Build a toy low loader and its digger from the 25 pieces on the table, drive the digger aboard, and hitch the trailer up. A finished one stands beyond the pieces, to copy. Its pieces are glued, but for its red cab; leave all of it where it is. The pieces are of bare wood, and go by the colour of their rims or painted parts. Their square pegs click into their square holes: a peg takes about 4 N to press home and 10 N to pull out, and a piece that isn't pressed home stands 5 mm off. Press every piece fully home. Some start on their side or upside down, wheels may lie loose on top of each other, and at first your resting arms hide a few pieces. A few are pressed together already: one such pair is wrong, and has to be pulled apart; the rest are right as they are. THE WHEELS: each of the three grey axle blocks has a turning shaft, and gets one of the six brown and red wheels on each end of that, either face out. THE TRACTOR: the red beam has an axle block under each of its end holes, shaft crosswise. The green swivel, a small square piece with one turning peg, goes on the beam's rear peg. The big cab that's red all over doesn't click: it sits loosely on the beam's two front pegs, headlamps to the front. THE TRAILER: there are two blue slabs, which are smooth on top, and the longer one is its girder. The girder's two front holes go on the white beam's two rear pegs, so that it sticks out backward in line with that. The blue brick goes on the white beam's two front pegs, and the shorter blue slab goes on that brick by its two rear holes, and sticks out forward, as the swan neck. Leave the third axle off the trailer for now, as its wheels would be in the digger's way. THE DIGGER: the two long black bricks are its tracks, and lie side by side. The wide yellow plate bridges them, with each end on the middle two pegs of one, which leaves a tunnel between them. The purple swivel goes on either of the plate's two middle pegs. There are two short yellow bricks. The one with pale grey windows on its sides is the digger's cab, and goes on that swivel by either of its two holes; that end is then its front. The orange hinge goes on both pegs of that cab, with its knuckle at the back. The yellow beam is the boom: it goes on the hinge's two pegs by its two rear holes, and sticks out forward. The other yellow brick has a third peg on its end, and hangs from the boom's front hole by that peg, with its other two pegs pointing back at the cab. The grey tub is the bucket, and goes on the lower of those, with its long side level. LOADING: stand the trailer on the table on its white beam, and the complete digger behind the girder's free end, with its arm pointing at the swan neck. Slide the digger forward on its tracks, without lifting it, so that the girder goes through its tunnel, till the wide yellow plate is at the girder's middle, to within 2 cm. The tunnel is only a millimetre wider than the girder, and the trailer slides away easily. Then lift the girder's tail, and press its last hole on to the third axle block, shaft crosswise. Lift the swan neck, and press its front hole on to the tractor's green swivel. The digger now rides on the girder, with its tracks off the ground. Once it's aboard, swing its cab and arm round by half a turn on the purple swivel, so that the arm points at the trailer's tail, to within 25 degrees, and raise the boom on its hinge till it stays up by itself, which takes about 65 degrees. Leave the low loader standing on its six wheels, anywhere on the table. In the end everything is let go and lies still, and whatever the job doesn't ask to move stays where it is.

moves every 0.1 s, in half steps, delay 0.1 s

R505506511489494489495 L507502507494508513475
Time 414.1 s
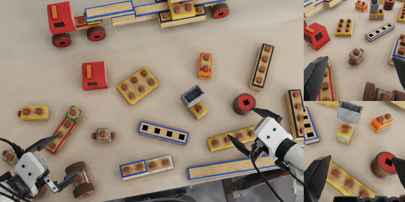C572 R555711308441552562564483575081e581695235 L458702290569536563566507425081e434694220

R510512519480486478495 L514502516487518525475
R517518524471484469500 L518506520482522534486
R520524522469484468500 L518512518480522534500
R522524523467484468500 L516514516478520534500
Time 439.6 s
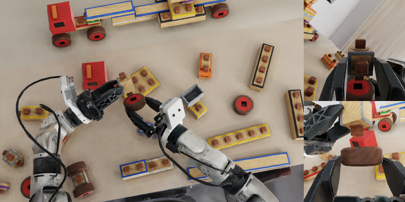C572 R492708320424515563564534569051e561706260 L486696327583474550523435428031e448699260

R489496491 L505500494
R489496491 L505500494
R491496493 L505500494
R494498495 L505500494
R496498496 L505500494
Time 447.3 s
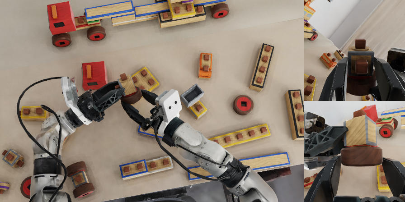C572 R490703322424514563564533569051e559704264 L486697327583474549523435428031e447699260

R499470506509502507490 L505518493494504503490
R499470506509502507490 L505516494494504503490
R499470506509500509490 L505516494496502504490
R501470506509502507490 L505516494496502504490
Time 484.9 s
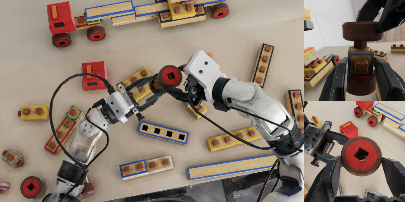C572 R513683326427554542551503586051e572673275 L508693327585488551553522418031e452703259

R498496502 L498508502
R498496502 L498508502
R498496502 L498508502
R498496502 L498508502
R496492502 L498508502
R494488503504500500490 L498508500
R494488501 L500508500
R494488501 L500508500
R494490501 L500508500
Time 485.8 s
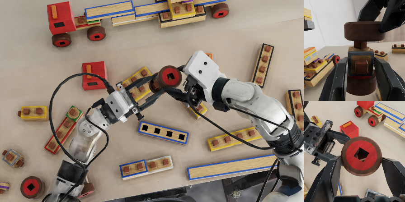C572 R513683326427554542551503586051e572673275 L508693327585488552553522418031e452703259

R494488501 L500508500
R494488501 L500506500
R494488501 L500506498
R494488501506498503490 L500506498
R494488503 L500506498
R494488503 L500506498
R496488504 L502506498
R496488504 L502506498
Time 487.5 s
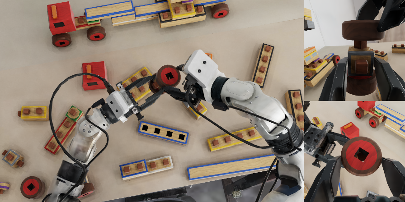C572 R512682326426553541550503586051e572673275 L508693327585488552553522418031e452703259

R495486506 L500506500
R495488506 L500506500
R495488506 L500506500
R495488506 L500504498
R496488504 L500504500
R496488504
R496488504
R496486504
R496488504
R496488504
R496488504
R498488504
R497490506
R497490508
R497492508
R495492506
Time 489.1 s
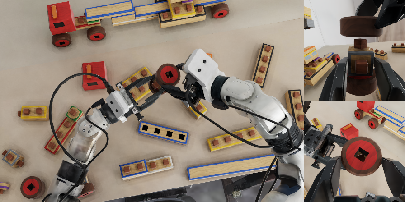C572 R512682327426553542551503586051e572673275 L508693327585488552553522418031e452703259

R496492504
R498494504
R498494504
R496496504
R496500504
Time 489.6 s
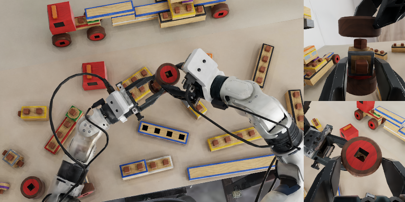C572 R511682327426552542550502586051e571673275 L508693327585488552553522418031e452703259

R496500504
R498500504
R498502504
R498500504
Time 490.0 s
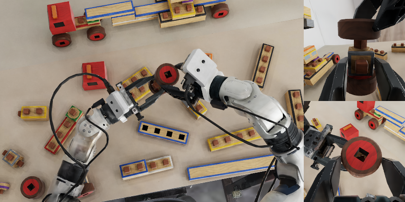C572 R511683327426552542550502586051e571674275 L508693327585488552553521418031e452703259

R496498502
R498496502
R496496502
R496494502
R498494502
R498494502
R498494502
R498494502
R498494502
R498494502
R498494502
R498494502
R498494502
R498492504
R500494502
R500494502
R502494502
R502496502
R504496502
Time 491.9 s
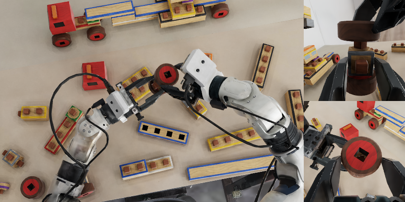C572 R511683327425552542550503587051e571674275 L508693327585488552553521418031e452703259

R504498502
R504498502
R504498500
R504496500
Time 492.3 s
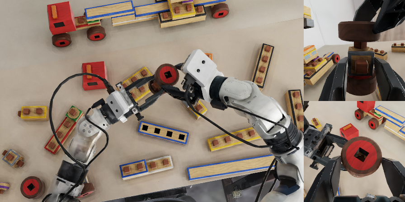C572 R511683327425552542550503587051e572674275 L508693327585489552553521418031e452703259

R504496502
R504496502
R504496502
R504496502
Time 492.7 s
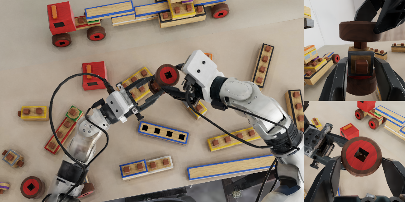C572 R511683327425552541550502587051e572674275 L508693327585488552553521418031e452703259

R504496502
R504496502
R502496502
R502496502
R502496502
hold
R502496502
R502496502
R498494504
R494492503
R494492503
R494496501
R496498500
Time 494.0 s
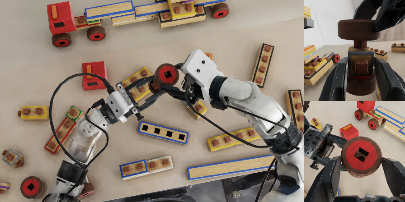C572 R511683327426552542550502586051e571674275 L508693327585488552553521418031e452703259

R494496499
R494496499
R492496497
R492496497
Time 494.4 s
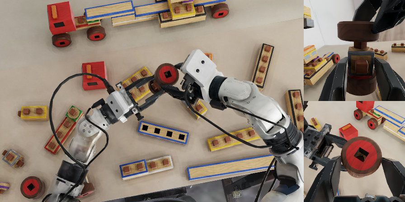C572 R511683327426552543551502586051e571674275 L508693327585488552553521418031e452703259

R490496497
R492496497
R494496497
R494496497
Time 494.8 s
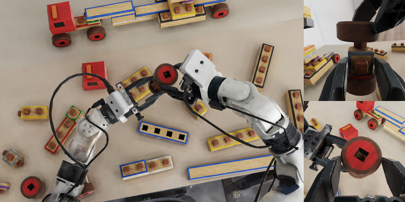C572 R510683327426552543551502586051e571674276 L508693327585489552553521418031e452703259

R494496497
R496496498
R496496498
R496496498
R496496500
R496496500
R496496500
R496496500
R496496500
R496496500
R496494502
R500494504
R502496504
R502500500
hold
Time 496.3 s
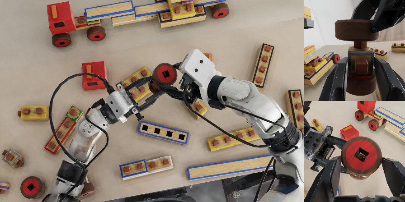C572 R510683327425552542550502586051e571674276 L508693327585488552553522418031e452703259

R504500500
R504500500
R506500501
R506500501
R506500501
R506500499
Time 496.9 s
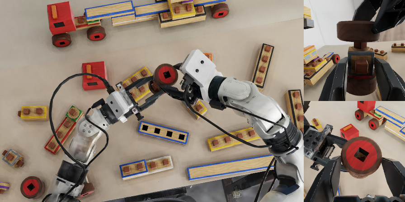C572 R511683327425552542550503587051e571674275 L508693327585488552553521418031e452703259

R506498499
R504498500
hold
hold
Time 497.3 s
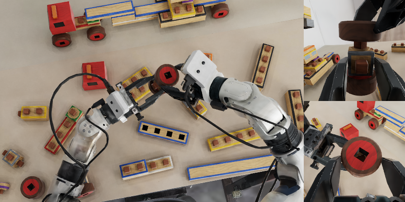C572 R511683327426552542550502586051e572674275 L508693327585488552553521418031e452703259

hold
R504486498
R508474497
R506478497
R502488498
hold
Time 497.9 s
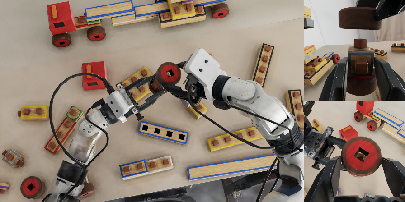C572 R512680326426552543550501586051e572673275 L508693327585488552553521418031e452703259

hold
hold
hold
hold
hold
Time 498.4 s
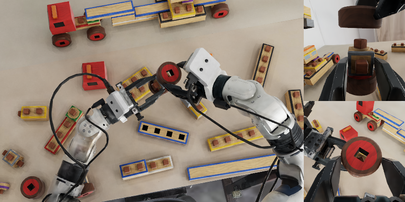C572 R512680327426552542550502586051e571672275 L508693327585488552553521418031e452703259

hold
R489498505
R481496510
R479498512498500498490
R485504510
R487506511
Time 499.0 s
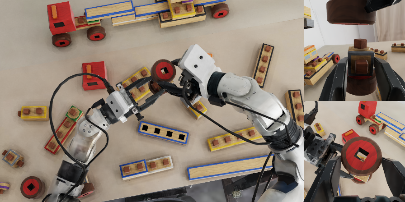C572 R509678328425551541549502587051e569672277 L508693327585488552553521418031e452703259

R487506511
R485504510
R487504511498502498490
R491504507
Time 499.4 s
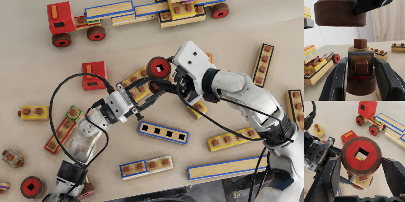C572 R506678329425552541550503587051e567671279 L508693327585488552553521418031e452703259

R496506504
R498506502
R498504500
R498504500
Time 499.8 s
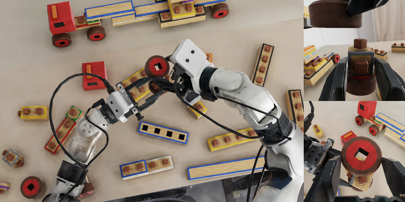C572 R506679330426552541550503586051e566671280 L508693327585488552553521418031e452703259

R498504500
R498504500
R498504500
R498504500
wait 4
R486502478502484498490 L485502476496512502490
R473504457504470498490 L471504452492524503490
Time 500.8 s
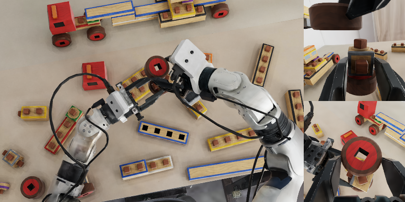C572 R505679329425553540549502587051e566671280 L507694326586490550551522417031e450702258

R466504444506462499490 L459500437488532503490
R468504444506462499490 L461496435488534503490
R480504464504474498490 L475496455492522501490
R484504468504478498490 L476496461492520499490
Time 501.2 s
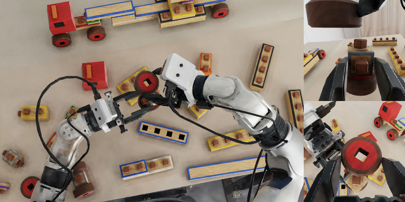C572 R499680320418552524528499596051e566671279 L501694315594496534535517408031e444700255

R484502468504478498490 L474498463492518499490
R484502466504478498490 L470500464492518501490
R489502477502484498490 L479500473494512499490
R488498481502486500490 L487498486498506500490
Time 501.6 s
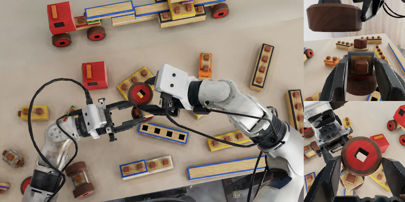C572 R496680314417553515517497599051e566671279 L497694309597498524524514404031e442699253

R490498483502488500490 L491498495
R488498481504486500490 L492498499
R488498483504488500490 L494498501
R490498483502488500490 L494498501
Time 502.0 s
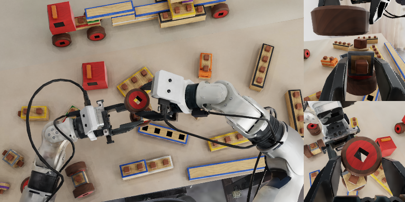C572 R495681311416553510510496599051e566671280 L497694309597498523523514404031e441698253

R490496485502488500490 L494498501
R490496485502488500490 L494498501
R493498489502492500490 L494498501
R496498496 L494498501
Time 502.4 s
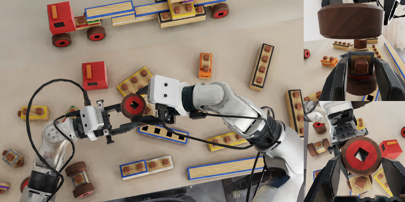C572 R493681309416554505504496600051e566671280 L497694309597498523523514404031e441698253

R498496498 L494498501
L496500502
R498496500
R498496500
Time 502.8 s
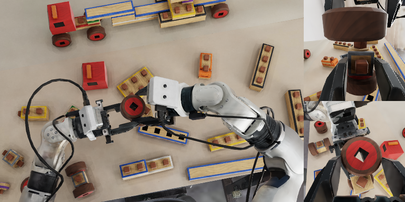C572 R493681309416554505503495600051e565671280 L496694309597497523524513404031e441698252

hold
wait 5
R514502502
R526506503502500502490
R528508503
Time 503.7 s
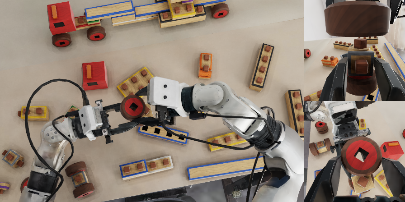C572 R495681309415553505503495600051e566671279 L496694309597497524524513404031e441698252

R524506503502500502490
R520504500502500502490
R520506502
R520504502502502502490
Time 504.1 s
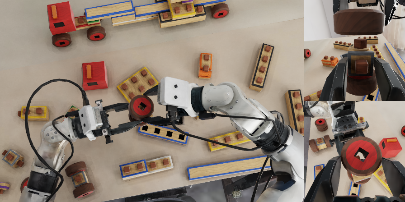C572 R498682309415552505503495600051e569672277 L496694309597497524524513404031e441698252

R516504502
R514506502
R510508501
R508508501
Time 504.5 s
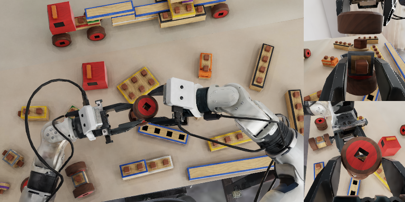C572 R500683309414551505503494600051e571673276 L496694309597497524524513404031e441698252

R506508503
R504506502
R504506502
R504506500
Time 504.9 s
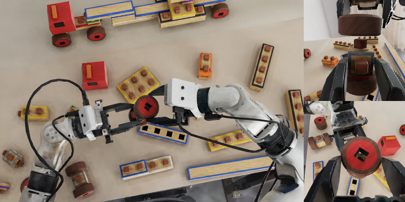C572 R500683309414551506503494600051e571673276 L496694309597497524524513404031e441698252

R504506500
R504506500
R504504500
R504504500
R504504500
R504504500
R504504500
R504504500
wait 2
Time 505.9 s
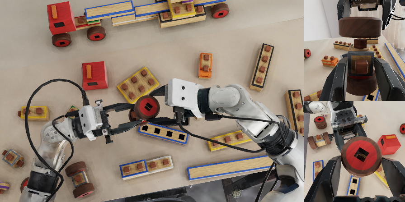C572 R500684309414551506503494600051e571674275 L496694309597497524524513404031e441698252

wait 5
R500500498500498498490
R500502500
hold
R498502502
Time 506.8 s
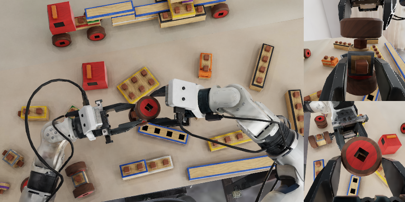C572 R501684309415552505502494600051e571674275 L496694309597497524524513404031e441698252

R496504502
R496504502
R496504500
R496506500
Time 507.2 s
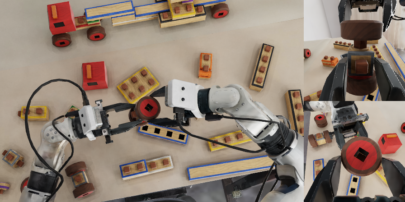C572 R501684309415552505502494600051e571674275 L496694309597497524524513404031e441698252

R496508502
R496506502
R496504502
R498504500
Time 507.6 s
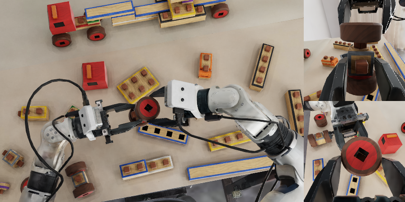C572 R500685309415552505502494600051e571674275 L496694309597497523524513404031e441698252

R498504500
R498502500
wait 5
R498504502
R498504502
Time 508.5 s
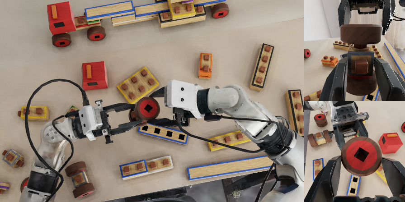C572 R500685309415552505502494600051e571674275 L496694309597497523524513404031e441698252

hold
hold
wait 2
R498504500 L500496498
R500508500 L502494498500502498490
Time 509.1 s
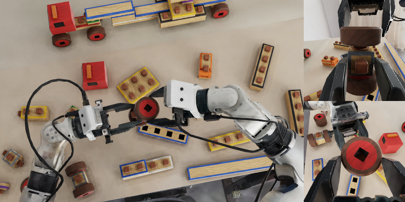C572 R500686309415552505502494600051e571674276 L496694309597498524524513404031e441698252

R500512500498502498490 L502490498502502496490
R502514500 L504486498505502494490
R502516500 L504484498505502494490
R502518498 L504480496507502495490
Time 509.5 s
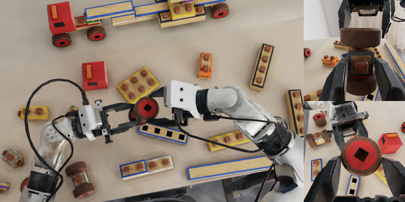C572 R500686310414551505502494600051e571675275 L496694309597497524524513404031e441698252

R502520498496502496490 L504478496507502493490
R502522498495502493490 L504476496509504493490
R504520498495502493490 L504476496507504493490
R504520498495502493490 L504478496507502495490
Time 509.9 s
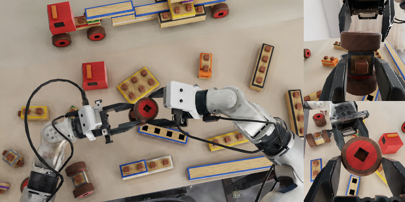C572 R500687309414551505502494600051e571675275 L496694309597497524524512404031e441698252

R504516500496502496490 L506476499509502495490
R504516500496502496490 L506476497509502495490
R504516500496502496490 L506476497509504493490
R504516500494502495490 L506476497509504493490
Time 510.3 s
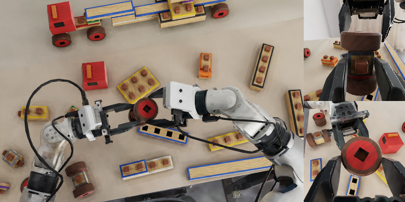C572 R500687309414551505502493600051e571676275 L496694309597497524524512404031e441698252

R504516498494502495490 L506476497509502495490
R504516498494502495490 L506474497509502495490
R504514498494502495490 L506474497509504495490
R504514498496502496490 L506474497509504493490
